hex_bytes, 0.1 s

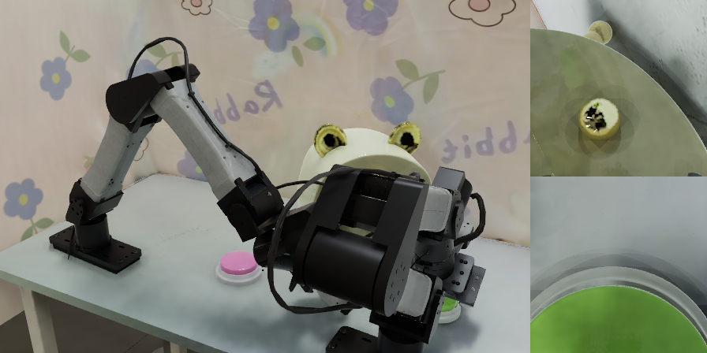R 287 514 725, 28 86 43, 83 0 -56, 87. L 139 477 758, 72 46 53, -52 86 -4, 44. Camera 549, 0 39 92, 100 0 0

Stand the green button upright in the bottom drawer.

8008008008008008002AE8008008008008008008B6
